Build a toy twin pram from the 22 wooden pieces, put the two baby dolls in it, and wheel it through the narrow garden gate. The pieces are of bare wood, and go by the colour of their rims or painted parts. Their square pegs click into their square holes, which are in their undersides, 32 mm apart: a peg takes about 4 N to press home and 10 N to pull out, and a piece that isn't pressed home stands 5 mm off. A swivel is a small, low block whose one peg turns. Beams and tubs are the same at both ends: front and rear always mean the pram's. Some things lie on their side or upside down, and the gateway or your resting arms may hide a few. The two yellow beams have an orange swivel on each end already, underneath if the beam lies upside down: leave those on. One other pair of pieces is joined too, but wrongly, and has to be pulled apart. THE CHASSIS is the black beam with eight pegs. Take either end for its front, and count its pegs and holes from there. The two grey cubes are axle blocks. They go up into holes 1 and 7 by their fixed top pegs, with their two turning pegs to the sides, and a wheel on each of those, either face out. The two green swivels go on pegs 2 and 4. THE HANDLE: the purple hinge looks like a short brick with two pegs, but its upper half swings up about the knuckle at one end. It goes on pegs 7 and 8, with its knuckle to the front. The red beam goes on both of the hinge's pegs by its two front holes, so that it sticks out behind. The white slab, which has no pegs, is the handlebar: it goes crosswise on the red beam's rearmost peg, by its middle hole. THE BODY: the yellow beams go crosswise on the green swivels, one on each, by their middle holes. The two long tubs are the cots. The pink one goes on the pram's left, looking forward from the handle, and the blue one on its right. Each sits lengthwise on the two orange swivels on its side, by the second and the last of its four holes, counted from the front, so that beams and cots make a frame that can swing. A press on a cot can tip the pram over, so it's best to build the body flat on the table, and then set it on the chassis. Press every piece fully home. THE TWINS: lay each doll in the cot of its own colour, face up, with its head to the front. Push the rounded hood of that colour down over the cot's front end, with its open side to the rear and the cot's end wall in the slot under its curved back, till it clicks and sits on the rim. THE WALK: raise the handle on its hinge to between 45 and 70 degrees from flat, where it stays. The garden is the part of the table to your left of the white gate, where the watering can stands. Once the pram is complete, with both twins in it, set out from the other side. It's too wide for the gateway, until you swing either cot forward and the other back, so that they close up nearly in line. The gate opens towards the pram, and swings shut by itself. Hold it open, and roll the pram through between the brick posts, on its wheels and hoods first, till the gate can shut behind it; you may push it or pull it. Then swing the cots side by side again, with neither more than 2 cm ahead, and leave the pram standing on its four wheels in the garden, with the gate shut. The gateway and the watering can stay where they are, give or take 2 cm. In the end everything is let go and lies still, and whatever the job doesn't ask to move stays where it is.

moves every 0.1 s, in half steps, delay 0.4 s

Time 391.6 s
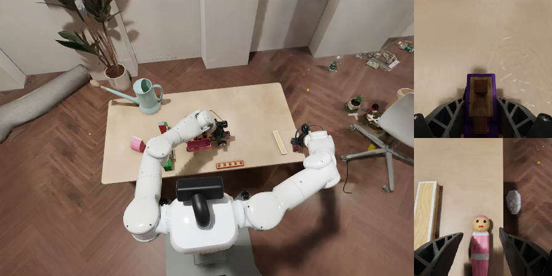C562 R626814413490587549598500519046e602709328 L519809418550586510518501402032e443723352

hold
hold
hold
hold
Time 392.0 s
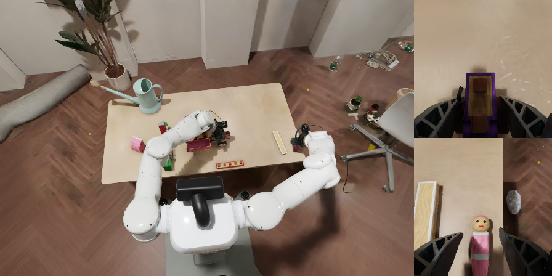C562 R626814413490587549598500519046e602709328 L519809418550586510518501402046e443723352

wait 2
R500510496500502500500
R502518494
R503522492500504500500
R502518494
R500516494
R500514498
R500516498
R500514500
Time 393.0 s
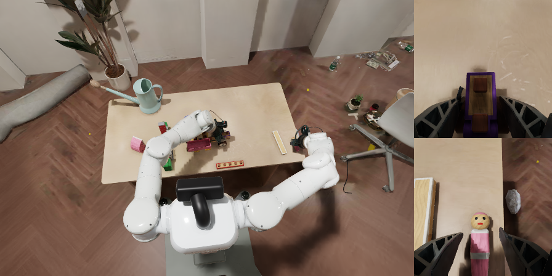C562 R626818412491586550599500517046e601711328 L519809418550586510518501402046e443723352

R500510498498500500460
R500504500500500500460
R500500500500500500468
R500500498500502500476
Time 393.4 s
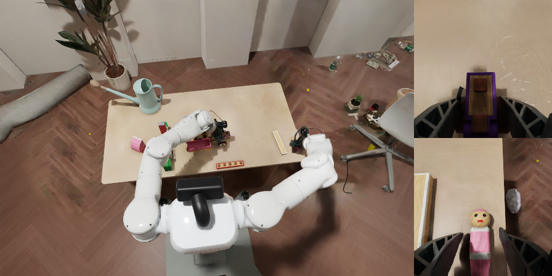C562 R626820412491586550599500517046e601712329 L519809418550586510518501402046e443723352

R500500498500502500476
R500500498500500500476
hold
hold
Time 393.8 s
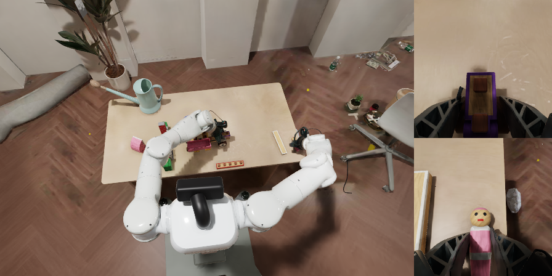C562 R626821412492586550599500517025e600713329 L519809418550586510518501402046e443723352

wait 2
R492470499498494498490 L500462500
R484438497496486498490 L502424500
R458434503498482498490 L494410504500496502500
R438452503498482498490 L484422499496492504500
R424466498496480500490 L478428498496490504500
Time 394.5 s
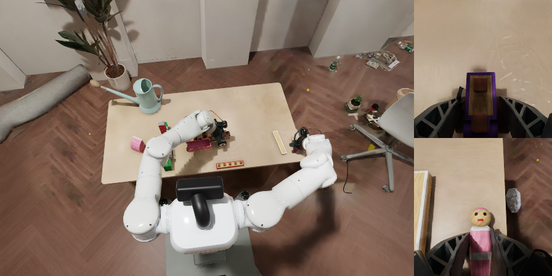C562 R626820411492587548598499519025e601711328 L519807417549586509518500402046e442721353

R454476501498488500490 L488452501498494502500
R454480501498488500490e509496481 L476458498498494502500
R442482494496484498490e510496479 L458456493494490504500e460482495
R424478496498482500490 L448442500496488504500e454474493
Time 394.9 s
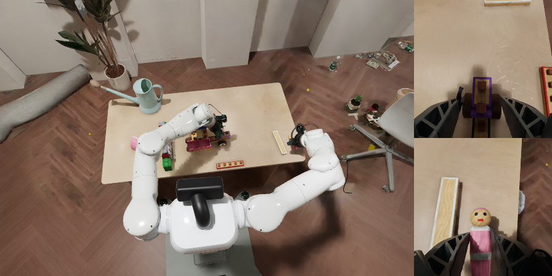C562 R616810410488589543595498532024e604704324 L516791417547588509523498403046e436713353

R448484498498486500490 L470460498496494502500
R450484496498486500490 L468462496496494504500
R442482492496482498490 L454458493496490506500
R426478495496480498490 L444446498496486506500
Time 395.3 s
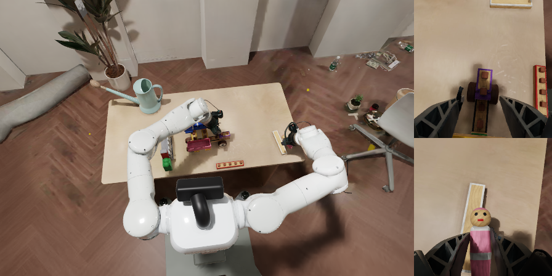C562 R605806409485590540591497541024e605702321 L508783417544589510529496404046e429708353

R450484498498486500490 L466462500498492502500
R448484496498486500490e502500498 L462470497498492502534
R440484494496482498490e500500498 L446470492494490504534e471460484
R424480492496480500490 L434460497496488506521e467450482
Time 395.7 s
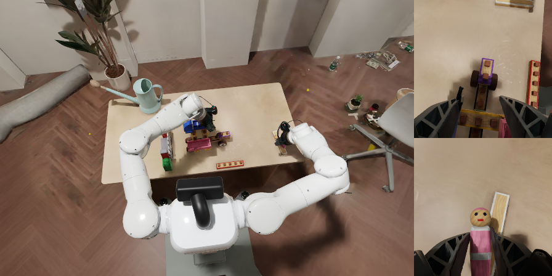C562 R594803408482592536586497551024e606700320 L499775416540591509536493407046e423703351

R448488494498486500490 L452476501500492506500
R448484496498484500490 L452484495498492504500
R438482494498482500490 L440482492496490506500
R424478492498478500490 L426476495496486506500e472458476
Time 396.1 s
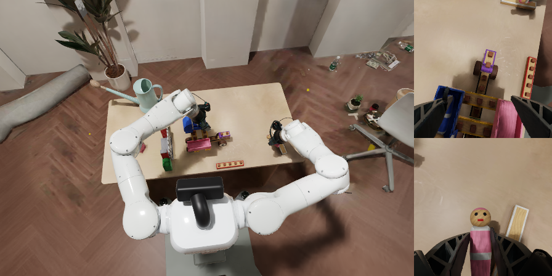C562 R583800406479593532579497561024e605698320 L490768415538592509542491410079e416698348

R450484496498484500490 L452484497496490504500e487458483
R450484496498486500490 L446492498498492506500
R440484494498482500490e493500512 L436492493496490506500
R424480492498478502490e491498515 L422488494496486506500
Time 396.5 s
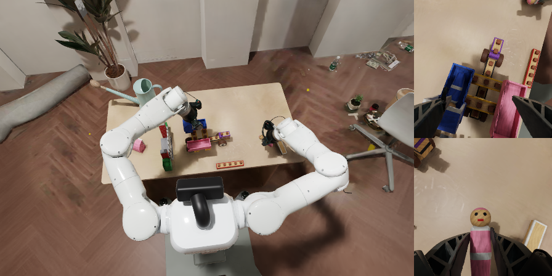C562 R572797405475593528572498570024e604697322 L479764413535593509549490413079e411692345

R448488494498486502490 L450492496498490504500
R450488492498486500490 L450496496498492504500e491468483
R440484492498482500490 L438498494496490506500e491462479
R426480491498478502490 L418498494497486510500
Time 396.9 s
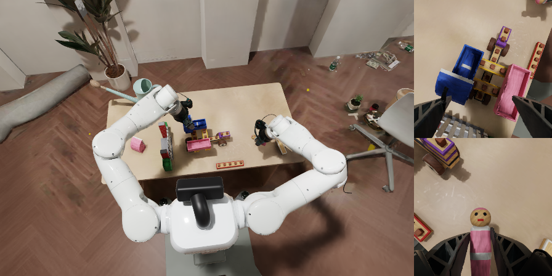C562 R561793404472593524563499578024e602695325 L467762412531595509555489417079e407687341

R450486494500484500490 L446500494498490506500
R448486494500484500490 L448502494498490504500
R438482494500482502490 L436502493496488504500e491478481
R424478492500478504490e482500525 L420504494496486506500e491474479
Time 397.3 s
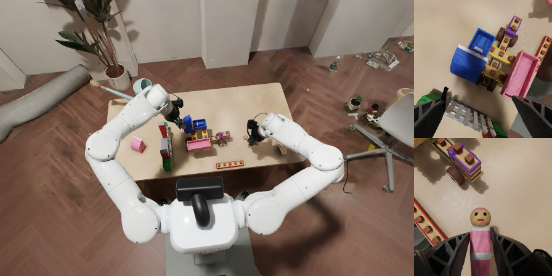C562 R552791403470593520556501583024e600694328 L457762412528596509560489421079e404683337

R448488494498484502490e489506517 L444502498498490506500
R450490492498486502490 L446506496498490504500
R443488490498482502490 L436508495498488506500
R428480491500478502490 L422512494498486506500e493484483
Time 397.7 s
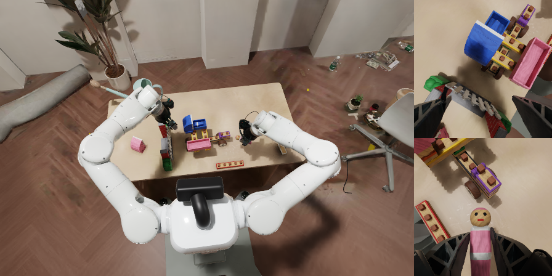C562 R539787402466593515544501590024e597691332 L443762410524597508567489427079e400681333

R448488492500486502490 L450508496500490504500e505478490
R448488492500486502490 L444512496498490506500
R439486490500482504490 L440520494498490506500
R426480491500478504490 L426524495498486506500
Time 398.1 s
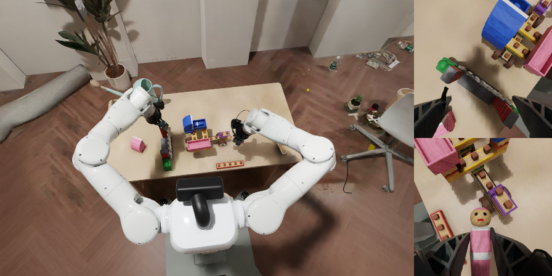C562 R528784400463592510533502594024e593691336 L432764409521597509573490432079e398679331

R452488495500486502490e483506519 L448518496498490504500
R450488496500486502490e483508519 L452522497498490504500e504494500
R440486494500484504490 L446532496498488506500e504498502
R428482493502480506490 L428538493497486510500
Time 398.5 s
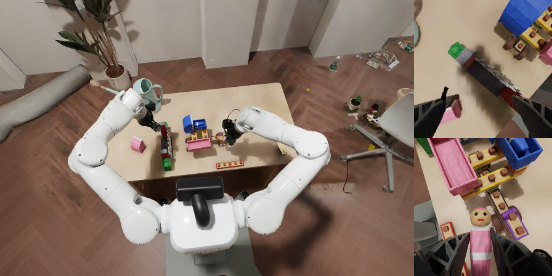C562 R516781399460591506521503598024e589690340 L420768408517598509578492438079e397678329

R452488495502486504490 L454526495500490504500
R452490495500486502490 L458532497500490504500
R440486494500482504490 L454542497498488504500e503510510
R426482491502478506490 L442552494498486506500e505514512
